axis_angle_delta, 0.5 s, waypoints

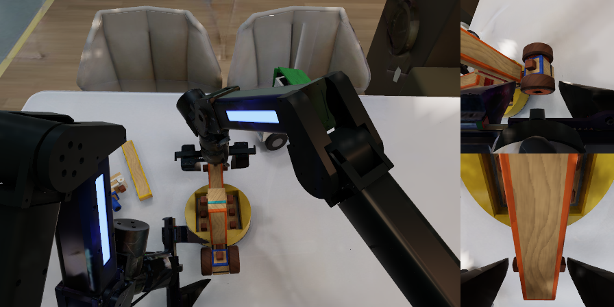R 494 5 71, 28 -2 -96, 6 100 -1, 69. L 270 45 75, 33 -72 -61, -86 3 -50, 65. Camera 5 27 702, 64 -7 -76, -11 -99 0

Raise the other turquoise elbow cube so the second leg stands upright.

right position: 0.0 0.2 0.2; rotation: 0.59 0.60 0.53 1.0; gripper: 1.7
left position: 0.0 0.0 -0.1; rotation: 0.31 0.95 0.03 0.2; gripper: 1.1
